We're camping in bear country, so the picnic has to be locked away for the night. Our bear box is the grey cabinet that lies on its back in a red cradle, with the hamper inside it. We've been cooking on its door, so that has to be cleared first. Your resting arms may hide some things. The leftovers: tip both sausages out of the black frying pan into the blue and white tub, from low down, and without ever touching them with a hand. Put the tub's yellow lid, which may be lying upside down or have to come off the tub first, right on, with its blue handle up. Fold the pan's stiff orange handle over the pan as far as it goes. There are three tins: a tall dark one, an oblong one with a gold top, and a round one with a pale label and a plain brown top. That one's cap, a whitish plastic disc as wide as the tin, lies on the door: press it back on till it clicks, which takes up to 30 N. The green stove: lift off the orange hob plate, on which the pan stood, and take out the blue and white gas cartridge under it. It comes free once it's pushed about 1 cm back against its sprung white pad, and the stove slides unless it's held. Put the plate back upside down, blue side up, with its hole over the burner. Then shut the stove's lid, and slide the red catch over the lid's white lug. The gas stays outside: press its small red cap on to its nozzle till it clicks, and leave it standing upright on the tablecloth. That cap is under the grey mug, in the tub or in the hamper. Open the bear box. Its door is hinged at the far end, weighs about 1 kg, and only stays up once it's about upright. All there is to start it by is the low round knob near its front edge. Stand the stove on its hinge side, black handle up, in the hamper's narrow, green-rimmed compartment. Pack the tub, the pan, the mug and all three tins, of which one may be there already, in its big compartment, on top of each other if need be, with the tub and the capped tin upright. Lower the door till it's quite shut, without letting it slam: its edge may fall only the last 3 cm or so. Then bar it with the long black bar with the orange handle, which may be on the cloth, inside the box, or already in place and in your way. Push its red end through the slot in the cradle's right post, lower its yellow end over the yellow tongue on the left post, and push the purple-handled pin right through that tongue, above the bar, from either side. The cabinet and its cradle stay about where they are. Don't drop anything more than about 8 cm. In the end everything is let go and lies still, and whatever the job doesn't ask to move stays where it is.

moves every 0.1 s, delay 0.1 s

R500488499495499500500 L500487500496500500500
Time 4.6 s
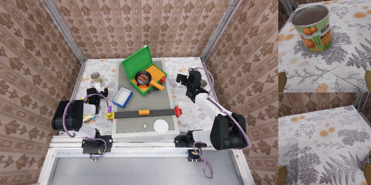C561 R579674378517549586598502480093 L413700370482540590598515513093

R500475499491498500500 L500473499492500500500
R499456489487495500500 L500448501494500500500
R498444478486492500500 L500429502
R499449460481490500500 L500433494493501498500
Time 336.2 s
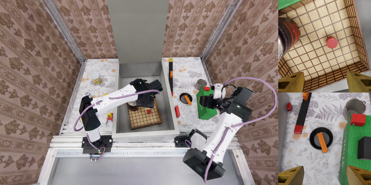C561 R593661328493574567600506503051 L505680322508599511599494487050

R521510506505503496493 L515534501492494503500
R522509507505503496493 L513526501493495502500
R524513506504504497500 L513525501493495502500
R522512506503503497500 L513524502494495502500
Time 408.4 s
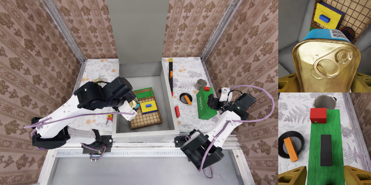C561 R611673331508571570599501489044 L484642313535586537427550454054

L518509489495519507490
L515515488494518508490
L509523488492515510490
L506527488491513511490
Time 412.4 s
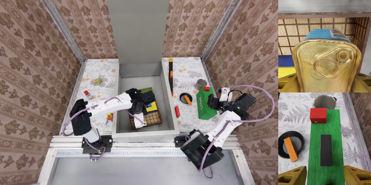C561 R611673331508571570599501489044 L492689310501600500402501479054

L500498500
L501498500
hold
L501499501
L501499501
L501499501
L501499501
L501499502
L500501502
L500503501501500498490
L498506501
L497510500
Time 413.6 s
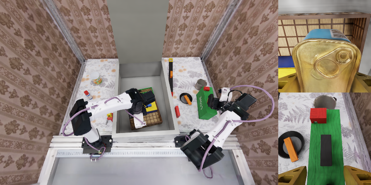C561 R611673331508571570599501489044 L491690309500600499402500479054

L499510501502500497490
L502508503503500495490
L505509505503500494490
L506510505503500494490
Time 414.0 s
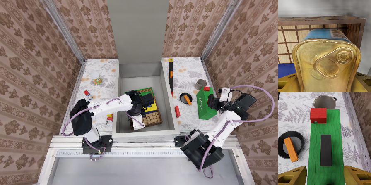C561 R611673331508571570599501489044 L489694308497600498402496479054

L507510506503500494490
L507510506503500494490
L507509506503500494490
L506509506503500495490
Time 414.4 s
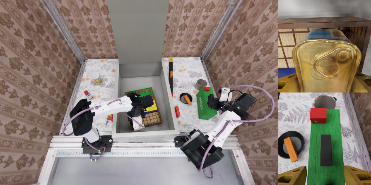C561 R611673331508571570599501489044 L489698308497600498402497479054

L507508506503500495490
L507508506502500496490
L506507506502500496490
L505508506502500497490
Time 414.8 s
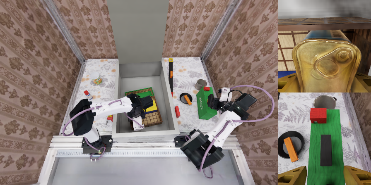C561 R611673331508571570599501489044 L489700308499600499402499479054

L504510505
L504508505
L504507505
L504506505
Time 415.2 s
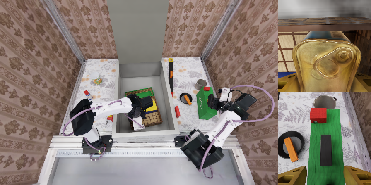C561 R611673331508571570599501489044 L489701308500600499402499479054

L503506505
L503506504
L503506504
L502505504
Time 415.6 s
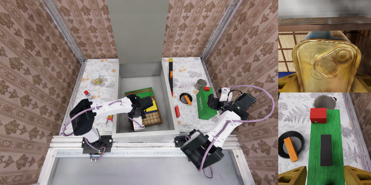C561 R611673331508571570599501489044 L490701308500600500402500479054

L502503504
L501502503
hold
hold
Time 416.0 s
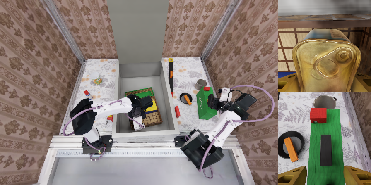C561 R611673331508571570599501489044 L490702309502600500402502479054

hold
L499500500500500500514
L500500500500500500509
L500500500500500500507
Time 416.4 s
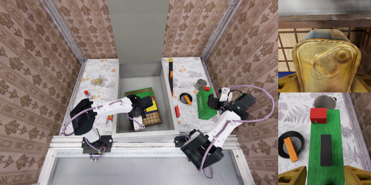C561 R611673331508571570599501489044 L490702309502600500402502479059

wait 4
L499496499499500501500
L499492499
L499485499499500502500
L499478499
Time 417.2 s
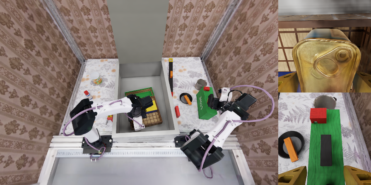C561 R611673331508571570599501489044 L491702309502600500402502479063

L499465502499497500500
L497457503499494498500
L498451512500489493500
L499447517501484488500
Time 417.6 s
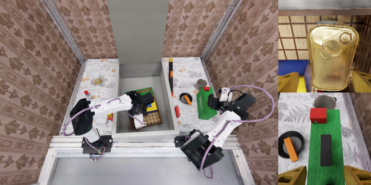C561 R611673331508571570599501489044 L492695312503600501403504477063

L499444520501481485500
L502443519500480483500
L504443518499480482504
L505444517499480481500
